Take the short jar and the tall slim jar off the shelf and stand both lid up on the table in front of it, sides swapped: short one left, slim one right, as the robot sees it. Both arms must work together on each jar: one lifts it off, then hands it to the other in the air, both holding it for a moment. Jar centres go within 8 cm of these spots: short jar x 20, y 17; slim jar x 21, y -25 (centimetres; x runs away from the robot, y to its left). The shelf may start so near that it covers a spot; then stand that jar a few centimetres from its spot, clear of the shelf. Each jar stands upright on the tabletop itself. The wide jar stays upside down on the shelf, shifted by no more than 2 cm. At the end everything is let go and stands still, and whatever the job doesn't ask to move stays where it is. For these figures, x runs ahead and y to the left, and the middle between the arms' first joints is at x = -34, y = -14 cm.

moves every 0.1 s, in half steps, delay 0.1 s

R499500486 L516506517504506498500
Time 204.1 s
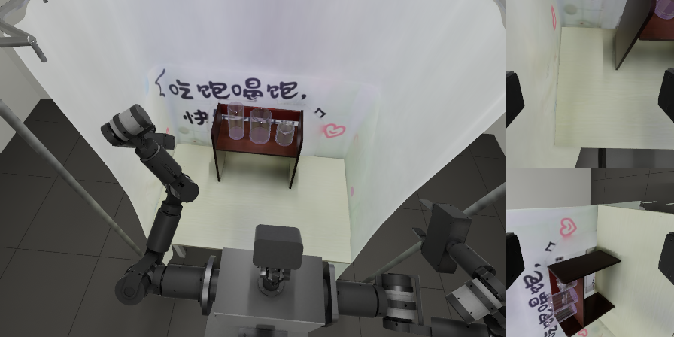C556 R632698344507561579495579439086e668692249 L425698410507582557600497493086e454691361

R497500472498500504500 L531512533508512497500
R495496452499500506500 L554520557514522495500
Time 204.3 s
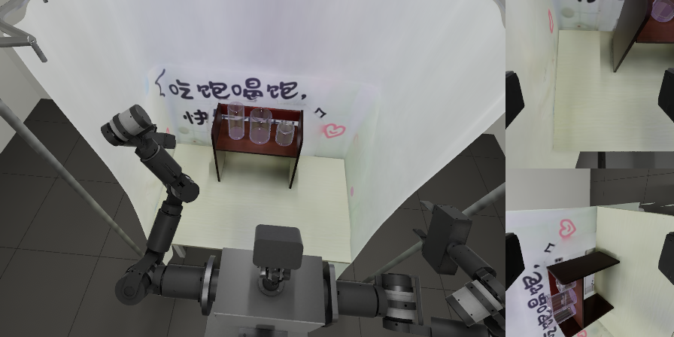C556 R633699342508561578495579439086e667692249 L427699413510581558599496490086e455692361

R494496436497500508500 L572526578517528492500
R465484445495502515500 L583530587519530492500
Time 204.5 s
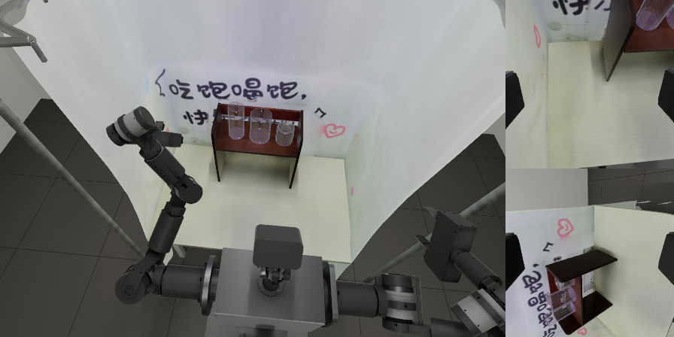C556 R632698336507562578493578438086e667693247 L433701420517577562598494480086e457696362

R438472460494504519500e449462471 L585532588519532492500e512558521
R424466481490504519500e436442478 L585532588519534492500e502562526
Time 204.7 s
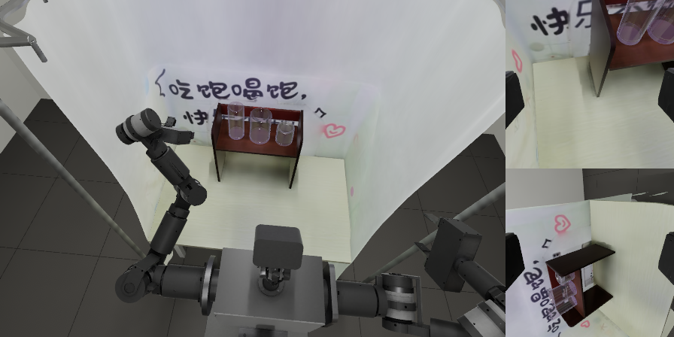C556 R628696331504564576487576436086e664692245 L443704430527571565594493468086e460701363

R418462500490506521500 L583532591521532492500
R416464506492506519500 L585534588521532492500
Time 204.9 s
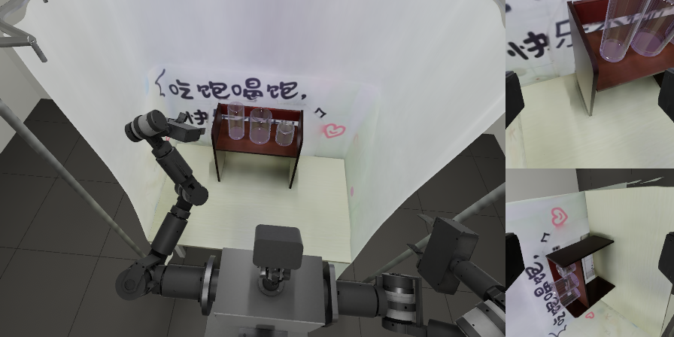C556 R620692330501567574480573435086e657685243 L452707440538564566589494455086e460707365

R414464506492504519500 L585534588519534492500
R426468505492502519500 L578530585517532492500
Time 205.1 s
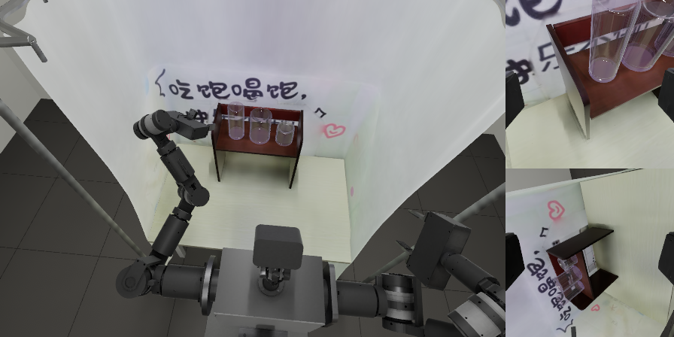C556 R611687330498569572473569433086e651679244 L461711450548558566582496443086e460711367

R438474504493502515500 L574528579517528492500
R454482502495502511500e458476500 L554520557514520495500
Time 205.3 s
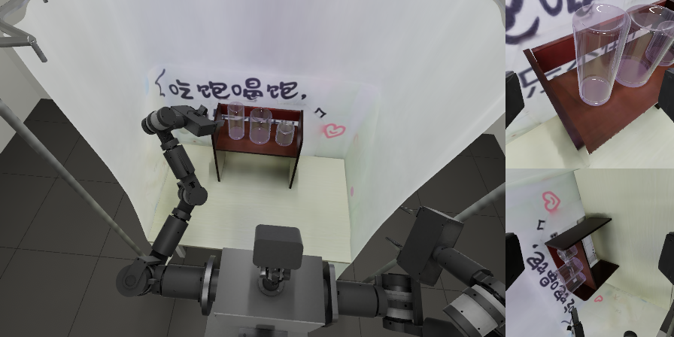C556 R603684331494571571467565432086e646674245 L470714460558552563575498434086e458714369

R468488501495502507500e468484497 L534514537508514497500
R484494500 L516506517504506498500e498490498
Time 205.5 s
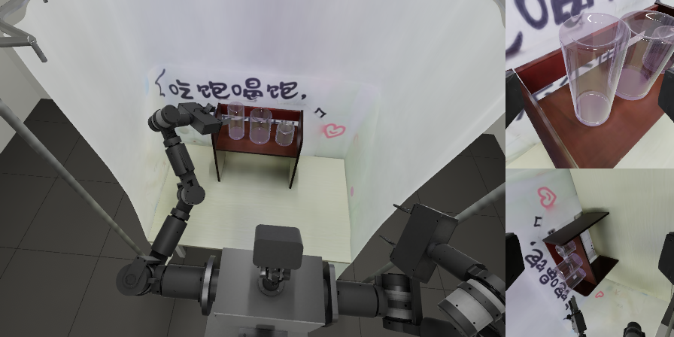C556 R599682331492572569465563431086e642671245 L476716465563548561570499428086e456715370

R496500498 Le507488493
hold
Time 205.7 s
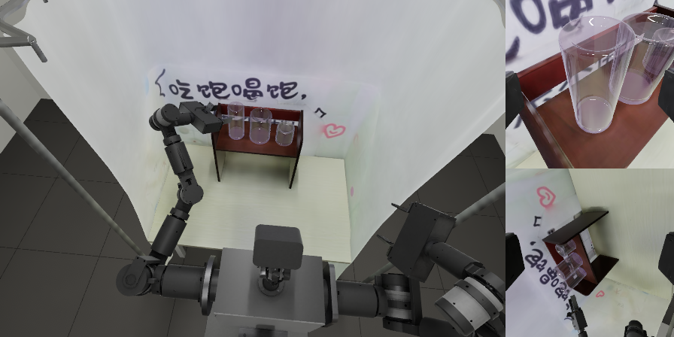C556 R598682331493572569464562431086e640670245 L476717467564547560569499427086e455714370

hold
hold
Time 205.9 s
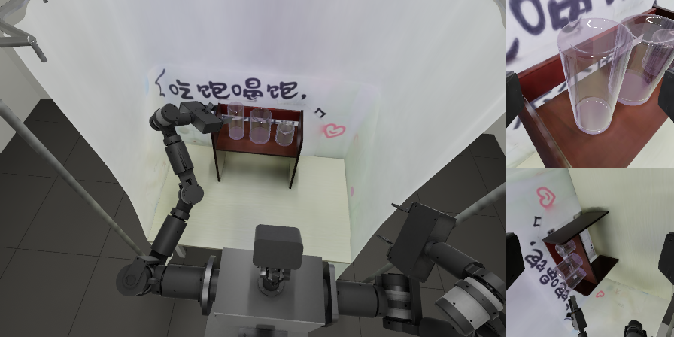C556 R598682331493572569464562431086e640670245 L477716466565547560569499427086e455713370

L513510511
L526520520
L537528529
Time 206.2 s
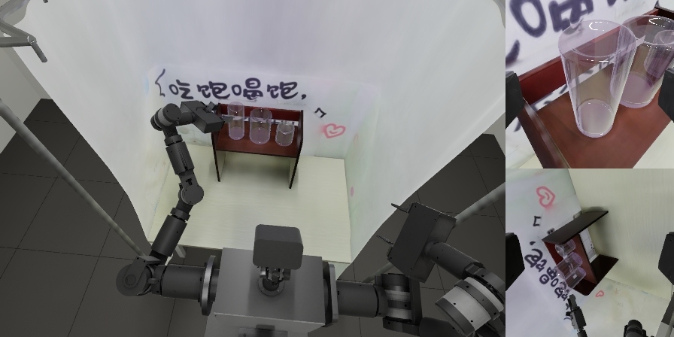C556 R598682331492572569464562431086e640670245 L478717468564546561569500428086e455714370

L542532536500500502500
L535528533e500494498
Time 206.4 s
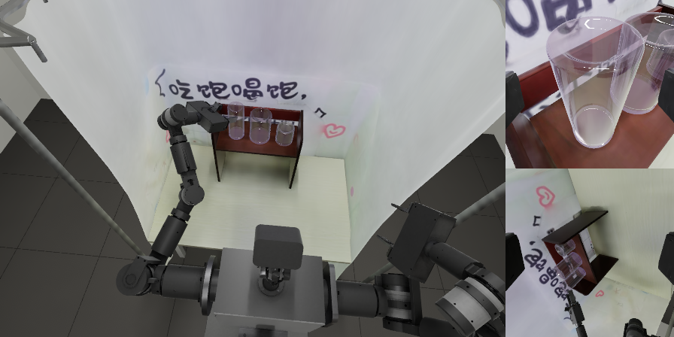C556 R598682331492572569464562430086e640670245 L483720472564547561569500427086e455715370

L529524527e498490498
L522516522
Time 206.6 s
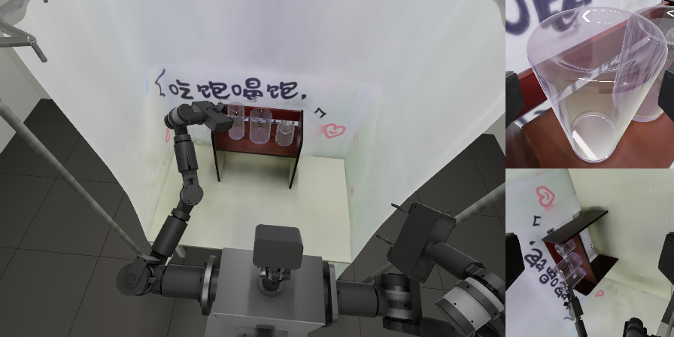C556 R598682331492572569464562430086e640671245 L486724475564547561569500427086e455715370

L518514516
L507508507500500500474
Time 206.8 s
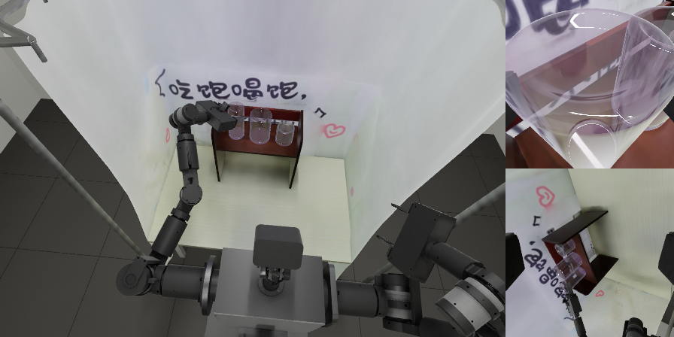C556 R598682331492572569464562430086e640671245 L489725477564547561569500427086e454714370

L500502502500500500474
L500500500500500500491
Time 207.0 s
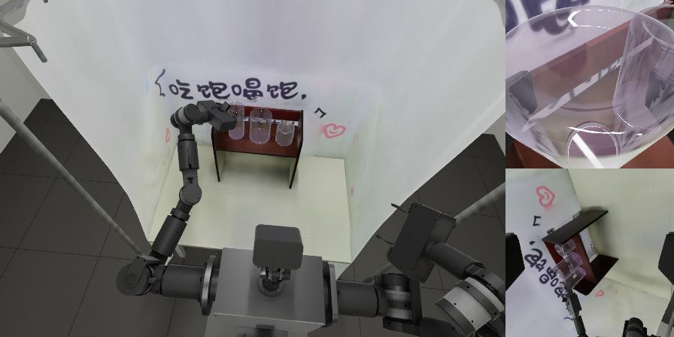C556 R598682331492572569464562430086e640671245 L490726478564547561569500427067e454714371

L500500500500498500495
L500500500500500500495
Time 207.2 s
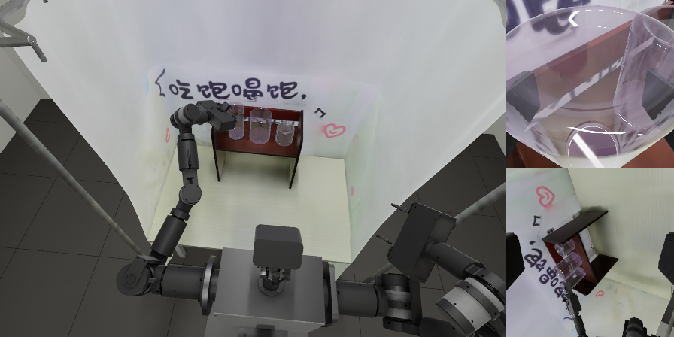C556 R598682331492572569464562430086e640671245 L490726478564547561569500427065e454714371

L500500500500500500495
L498500500500498500505
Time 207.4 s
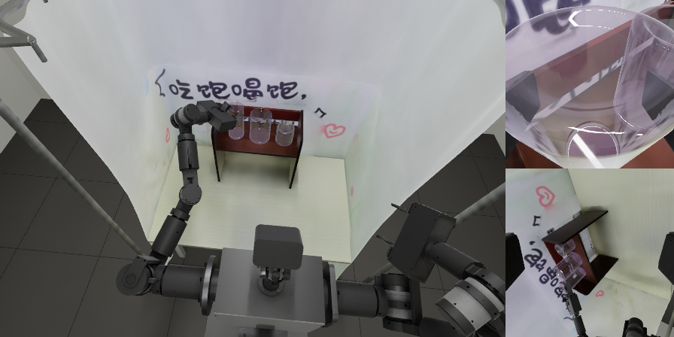C556 R598682331492572569464562430086e640671245 L490726478564547561569500427065e454715370

hold
hold
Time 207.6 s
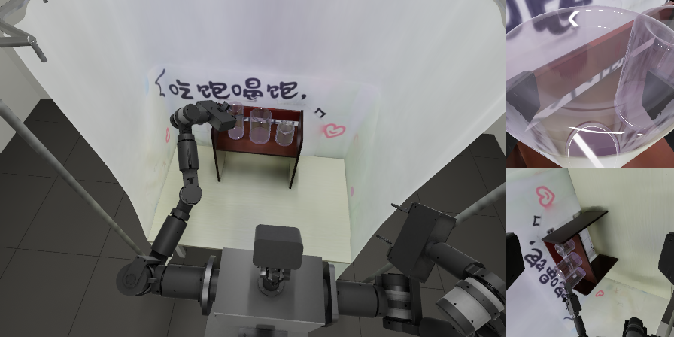C556 R598682331492572569464562430086e640671245 L490725478564547561569500428065e454715370

hold
R485500511500500504500 L493482493
R470500521499500506500 L485464485
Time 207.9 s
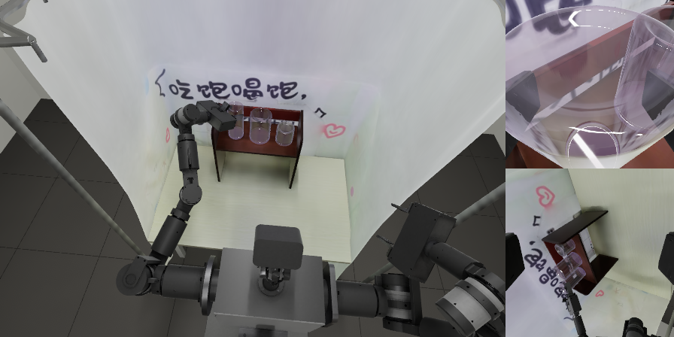C556 R597682332491572569463562431086e640670246 L489725477564547561569500428065e454714370

R447500537495502511500 L467448465498500498500
R429502553493504515500 L451440446494498499500
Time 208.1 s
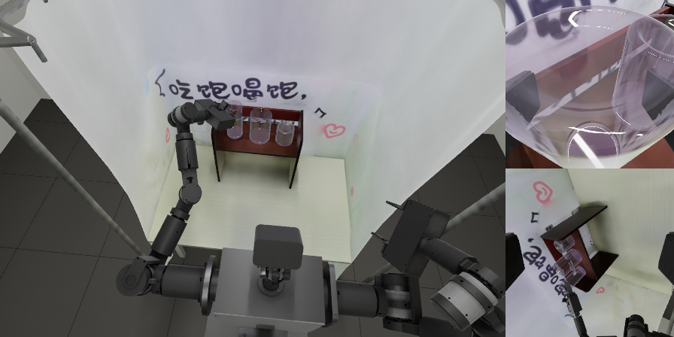C556 R593682335489572568461560430086e638668247 L487721475564547561569500428065e454712370

R417504560493504515500 L476454438471490489500
R411502563491504515500 L506474433448482479500
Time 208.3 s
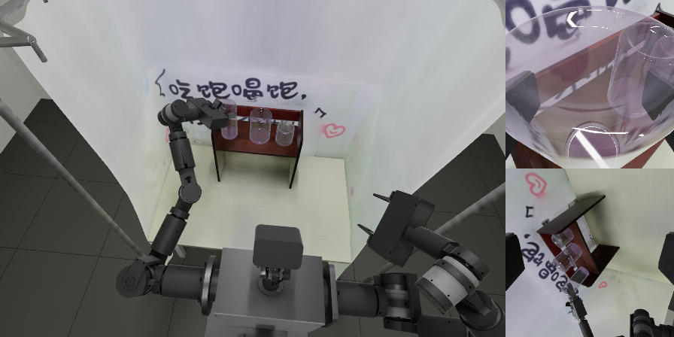C556 R584682341486573567457556429086e633664252 L482715469564549559571493430065e454708369

R412502565491504515500 L512480433444480477500
R412504567492504517500 L512480435444480479500
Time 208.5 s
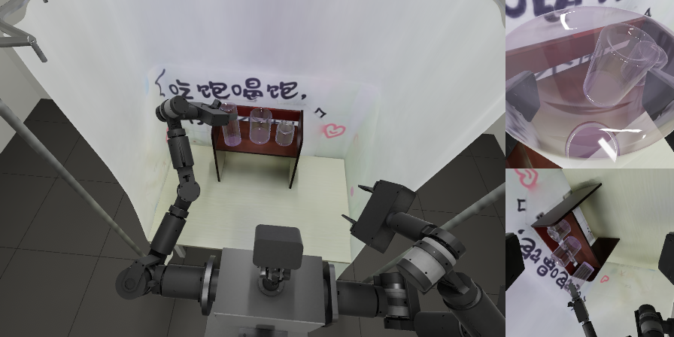C556 R575682348482574565452551428086e627659257 L484713461564556552574472439065e454704367

R410504565492504517500e459468574 L512480435444480479500
R410504565491504515500e457472578 L512480435446480477500
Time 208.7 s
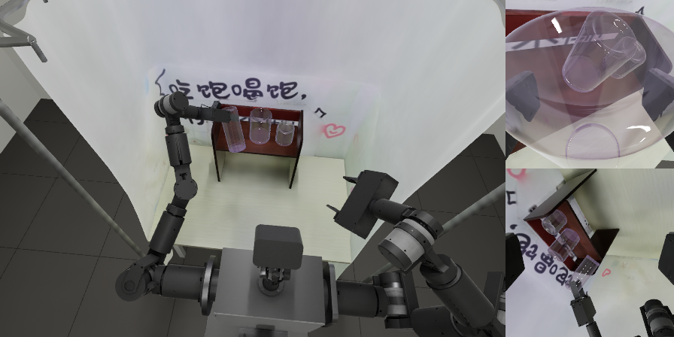C556 R565682355478575563447545428086e622656264 L485711454565561544575453454065e452700366

R412504567491504515500 L512480435446482477500
R410504565492504517500 L514480434444482477500
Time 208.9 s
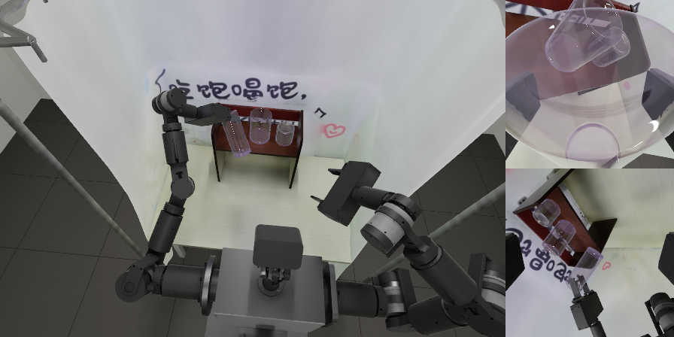C556 R555682362475575561444539427086e617653273 L487709447568564536573438471065e449696366

R410504563492502517500 L514480434444480477500
R412504565492504517500 L514482434444480477500
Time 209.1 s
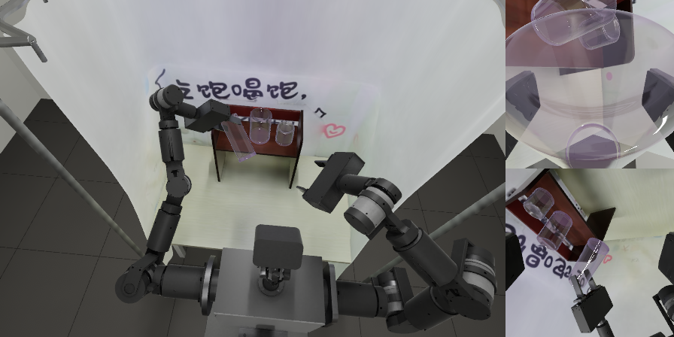C556 R545682369470575559440533427086e610652280 L488707439572565527568427492065e447693365

R410504565494504517500 L514482434444480477500
R410506565493504515500 L514480434444480477500
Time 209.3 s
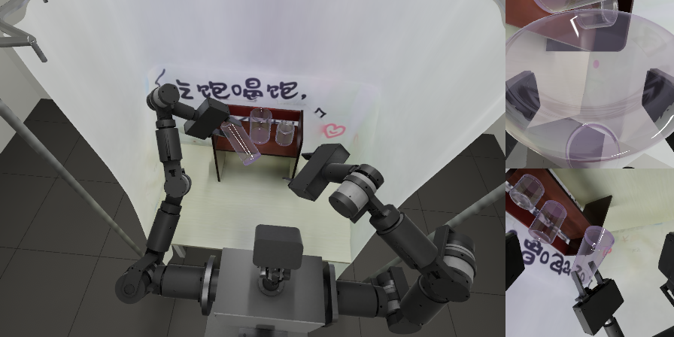C556 R535682377466575557437527428086e603652288 L489705432575563518561422515065e447692364

R417506558491504515500e439518578 L514482438448482477500
R425506553493502513500e442524572 L515482442452484478500
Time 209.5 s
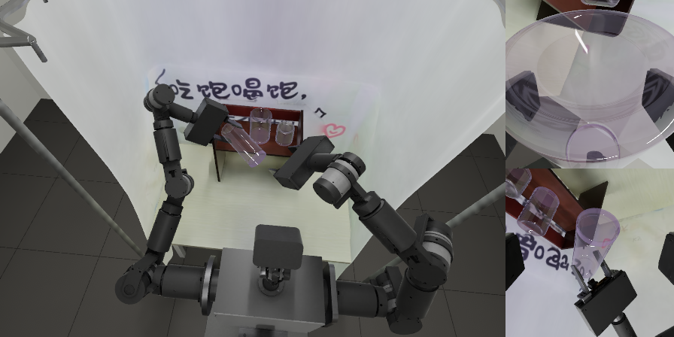C556 R525682383462574556434521428086e596654296 L491703425580559511552423537065e448691363

R447504539495502509500 L510488457464488485500
R464506523497502506500 L505492471477492490500
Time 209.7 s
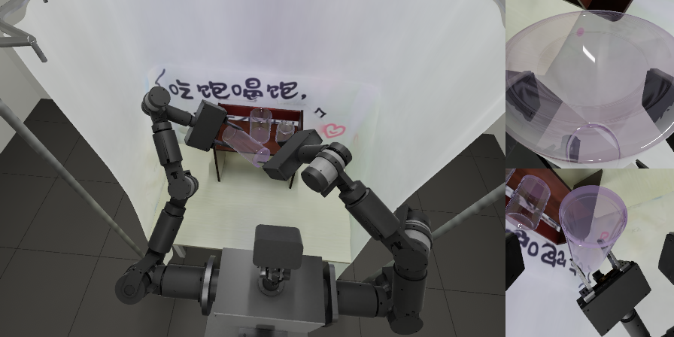C556 R518682389459573555433516428086e591656303 L492701420584555506544427552065e451691362

R483504512 L503496486487496495500
R496502502 L502498496
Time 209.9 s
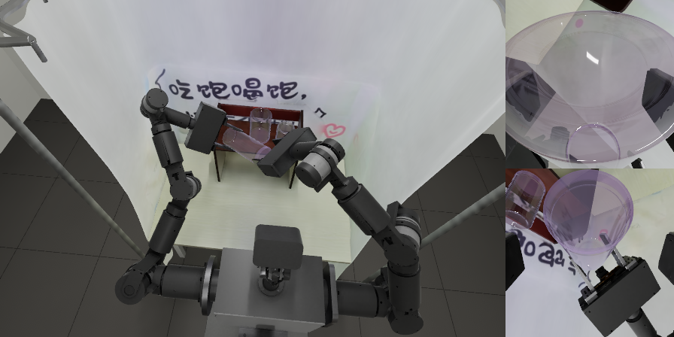C556 R515683390458573554432514428086e588657305 L492700417585552504540430559065e452691361

L502500500
hold
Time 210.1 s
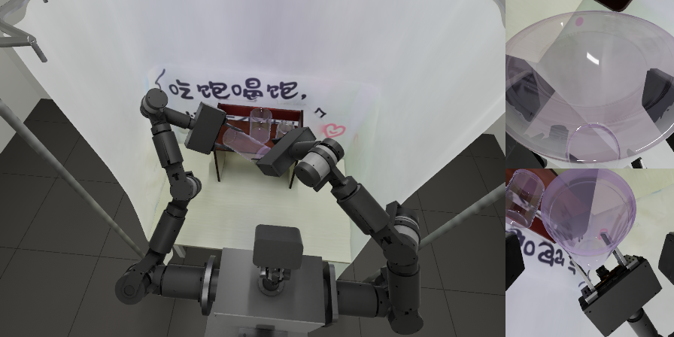C556 R515683391458573554432514428086e588657306 L493700417585552504540430559065e452691361

hold
R493512511500498498500
R488526519
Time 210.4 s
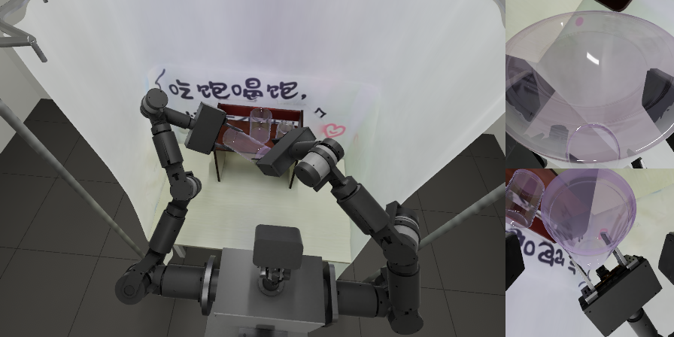C556 R514683391458573554432514428086e587658306 L493700417585552504540430559065e452691361

R480538526
R477542530
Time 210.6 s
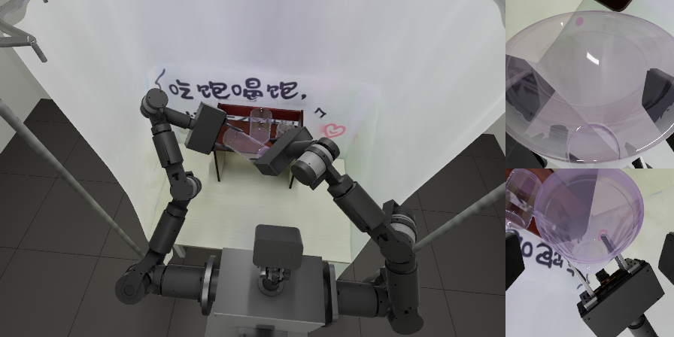C556 R513686393458573554433515428086e586659308 L493700417585552504540430559065e452691361

R478538526
R482530522
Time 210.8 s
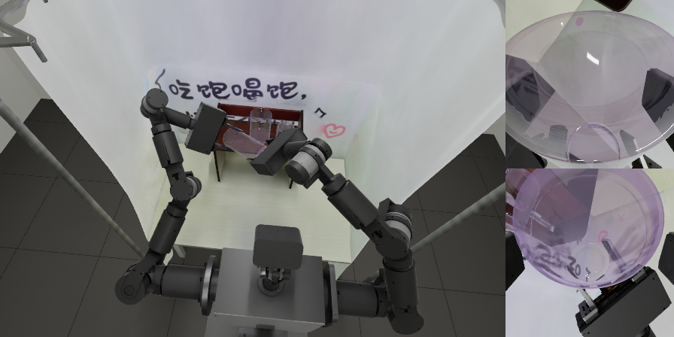C556 R510691397458573554433515427086e585660310 L493700417585552504540430559065e452691361

R488524517
R491520513
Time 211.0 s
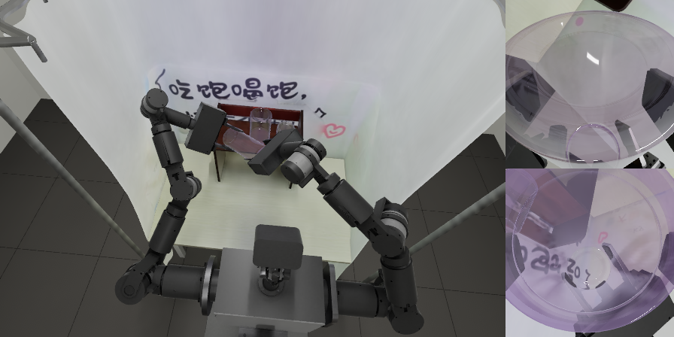C556 R508694399458573554433515427086e584661312 L493700417585552504540430559065e452691361

R495510507498500500473
R498502502498500500473
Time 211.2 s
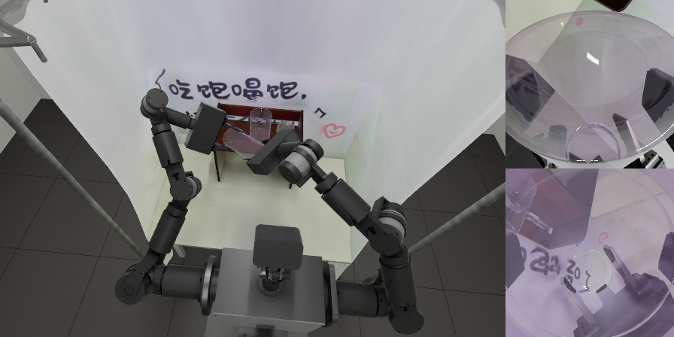C556 R508695400458573554433514428077e583661313 L493700417585552504540430559065e452691361

R500500500500500500491
R500500500500500500493
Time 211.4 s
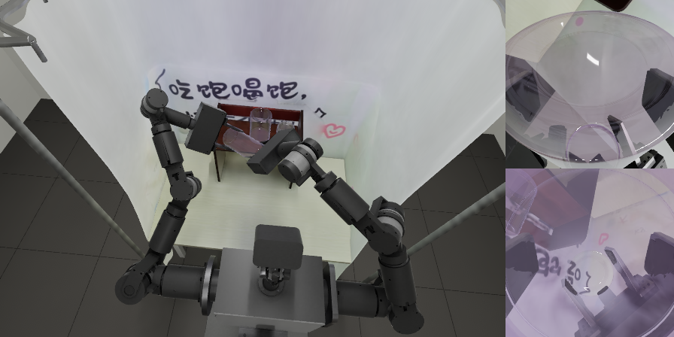C556 R508696400458574553433514428068e583662313 L493700417585552504540430559065e452691361

R500500500500500500493
R500500500500500500493
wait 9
L500500500500500500521
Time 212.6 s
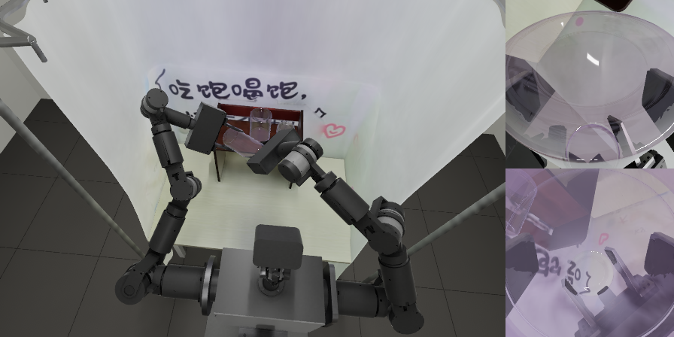C556 R508696400458574553433514428067e583662313 L493700417585552504540430559065e452691361

L500500500500500500521
L500500500500500500506
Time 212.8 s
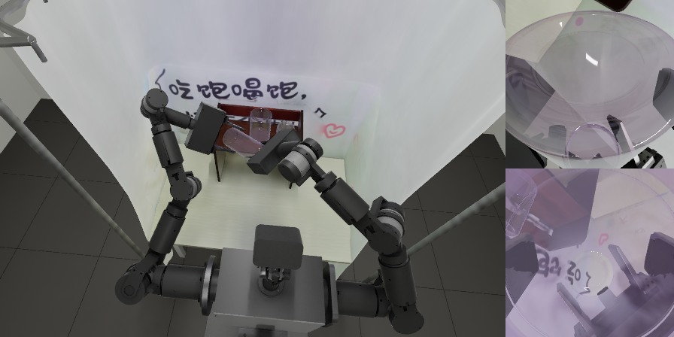C556 R508696400458574553433514428067e583662313 L493700417585552504540430559082e452691361

hold
hold
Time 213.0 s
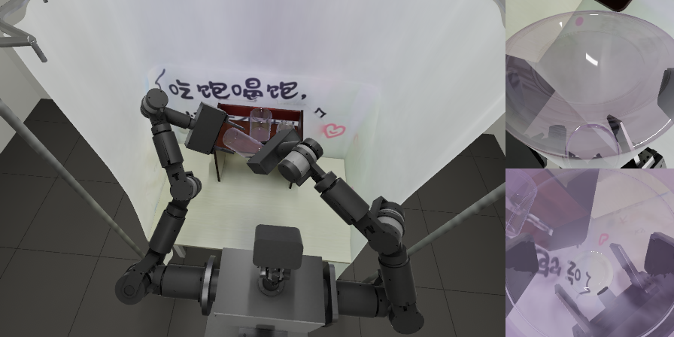C556 R508696400458574553433514428067e583662313 L493700417585552504540430559085e452691361

hold
L482490500
L462478500
L439462496502502500500
